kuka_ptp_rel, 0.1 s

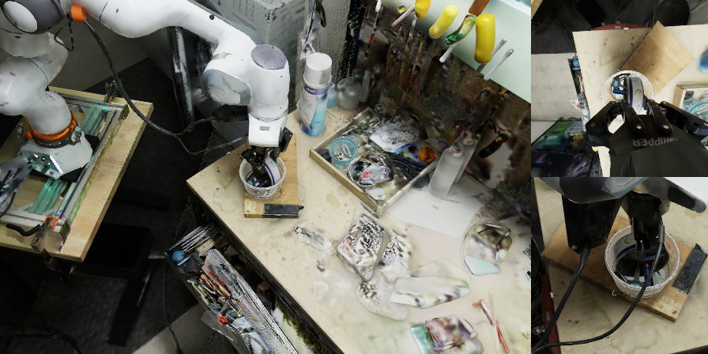R joints -6 18 1 -103 -1 121 34, 634 -63 95, -1 -2 -100, 64 77 -2, 34. Camera 791 -768 1068, -13 56 -82, 98 22 0

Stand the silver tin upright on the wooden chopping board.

GRIP(0.0)
